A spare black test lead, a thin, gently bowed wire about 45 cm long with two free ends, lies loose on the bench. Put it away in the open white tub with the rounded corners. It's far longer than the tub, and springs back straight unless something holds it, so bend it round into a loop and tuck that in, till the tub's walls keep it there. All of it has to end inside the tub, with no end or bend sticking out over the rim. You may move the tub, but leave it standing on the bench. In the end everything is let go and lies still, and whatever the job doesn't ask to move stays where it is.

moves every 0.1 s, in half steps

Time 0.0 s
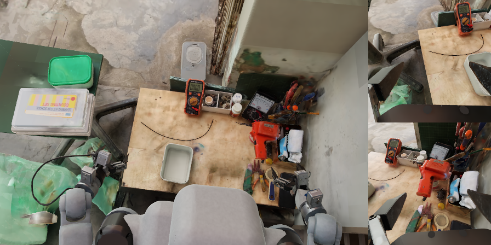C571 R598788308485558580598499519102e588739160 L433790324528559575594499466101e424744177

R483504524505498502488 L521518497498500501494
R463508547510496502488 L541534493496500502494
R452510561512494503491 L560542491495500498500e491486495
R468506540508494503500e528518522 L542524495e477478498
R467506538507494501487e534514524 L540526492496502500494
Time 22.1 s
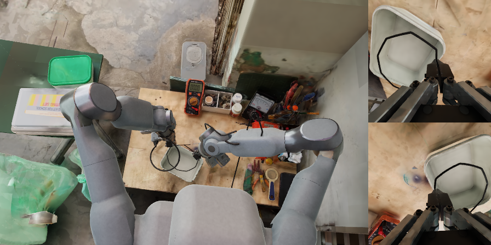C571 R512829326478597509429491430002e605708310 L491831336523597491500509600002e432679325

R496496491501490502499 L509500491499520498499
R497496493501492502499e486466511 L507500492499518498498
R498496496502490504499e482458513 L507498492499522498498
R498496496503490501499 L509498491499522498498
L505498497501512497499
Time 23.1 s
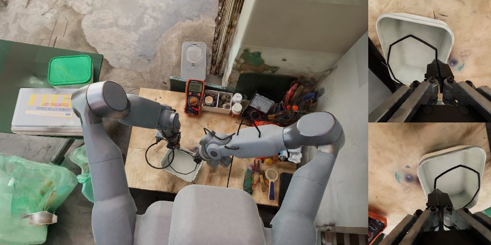C571 R511829323473596507440489421002e601700312 L494831331521596482533510594002e438679327

R499496503
R500496504 L504498503
R500496504
hold
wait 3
R497522499 L498522501
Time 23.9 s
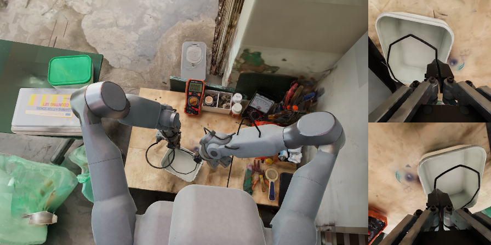C571 R510829323473596508440489421002e601700312 L495831332521596482533510594002e438680327

R496544500 L496544500
R497560493 L493556495
R497558490 L494556492
R498536492 L497536493e493534503
R499530494 L497530495e490532503
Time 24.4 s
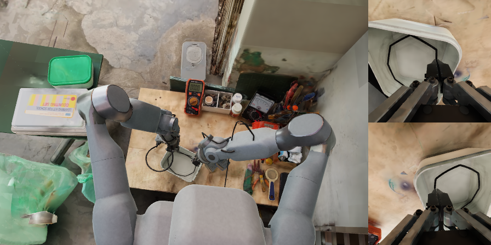C571 R510840322473596508440489421002e598708313 L493842331521596482533511594002e439689329

R499532498 L502528499
R500536496 L499532498
R500526496 L500524500
R499512498500500500514e505520496 L502512499500502500514
R499504498500500500511e506514495 L503502501500502500511
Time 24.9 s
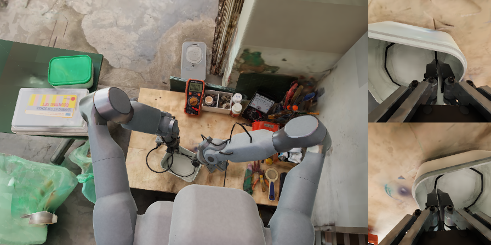C571 R509845322473596508440489421008e597712313 L493847330521596482533511594007e438694329

R499502498500502500508 L502500499500502500508
hold
hold
hold
hold
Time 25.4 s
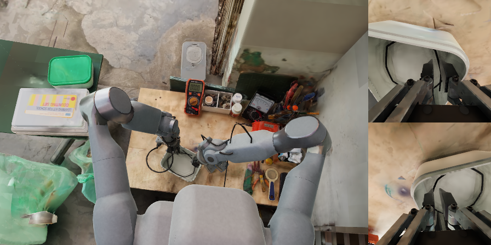C571 R509845322473596508439490421012e597713313 L494847330521596482533511594011e439694329

R504502494495512494500 L496500500503488505500
R507502492492524488500 L489498501506476513500
R503502492491526486500 L491496495507472514500
R503502492491526486500 L493494495506472513500e478506495
R503502492491528486506 L491494495506472513506e478510495
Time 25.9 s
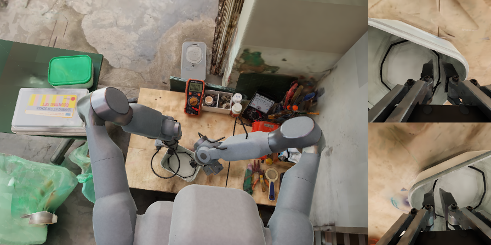C571 R512846320485599505423492437013e594716314 L490847332513599491511507599012e437694329

R503502492491528486506e490530498 L493496495504470513506
R502502495494528487506e491534495 L494498492504472513506
R500502491492528488500 L493498495506472513500
R498500496495516494500 L497498493503484507500e510498502
R497500504 L503498492e512492503
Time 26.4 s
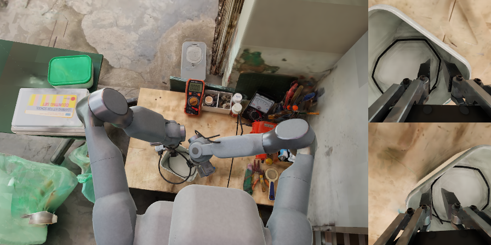C571 R512846318495600501411496454019e591721314 L489846331504600497490503599018e436696329

hold
hold
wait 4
R501496502500500500506 L498498501500500500505
R503494501500500500506 L498494501500500500505
R503460501 L498462501
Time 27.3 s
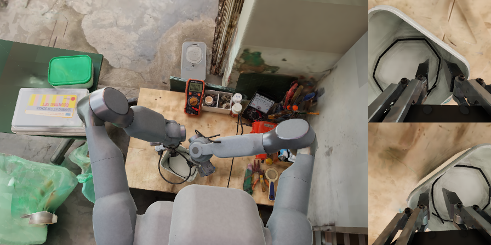C571 R513845318495600501411496454024e592720314 L488845331504600497490503599022e436693329

R501430502 L499432498e505428493
R502412504503498501509e534468492 L498416505500500500509e507410488
R509412500502500499509e541472489 L492416511500500500509
R517416490501502502519 L482418518500498500520
R521418492501500502514 L475422521500498500515e493416472
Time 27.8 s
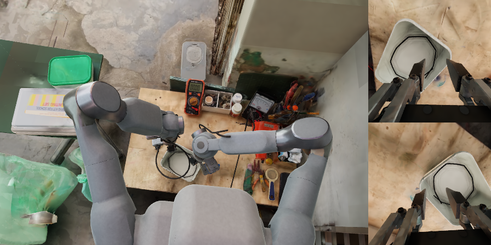C571 R516825317496600501410497456040e600712312 L486825333505600496489504599039e434676325

R516452497501500502509 L484454517500500500510e507444483
R503480501 L491484509
hold
hold
hold
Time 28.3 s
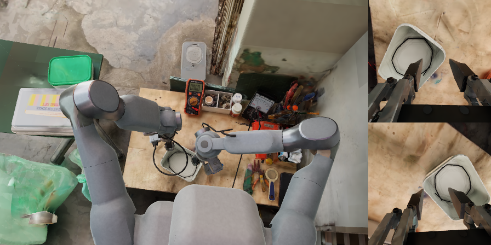C571 R517821316495600502410496456045e603709311 L485821334504600497489504599045e435670323

hold
hold
hold
hold
hold
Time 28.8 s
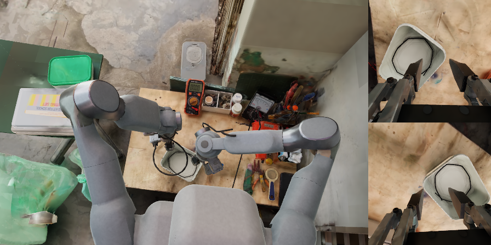C571 R517821317495600502411496455045e603708311 L485821334504600496489504599045e435670323

hold
hold
hold
hold
hold
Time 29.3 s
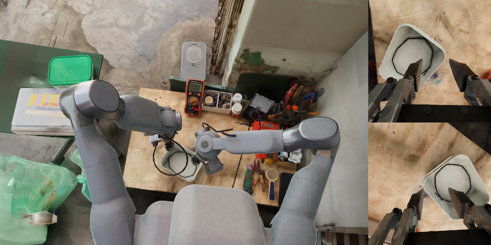C571 R517821317495600502411496455045e603708311 L485821334504600496489504599045e435670323

done
